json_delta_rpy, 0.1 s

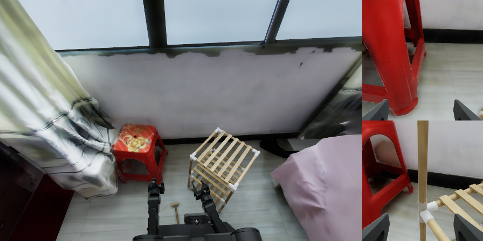R 402 -66 380, 94 31 -11, 31 -95 -1, 62. L 438 218 384, 92 -3 -39, -1 -100 4, 61. Camera -62 58 1528, 69 -2 -73, -5 -100 -1

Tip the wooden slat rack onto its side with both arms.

{"right": {"position": {"x": -13.8, "y": -5.0, "z": 2.5}, "rotation": {"roll": -0.9, "pitch": -0.6, "yaw": -0.1}}, "left": {"position": {"x": -0.7, "y": -2.7, "z": -0.9}, "rotation": {"roll": -0.9, "pitch": 0.2, "yaw": -0.1}, "grip": 0.62}}
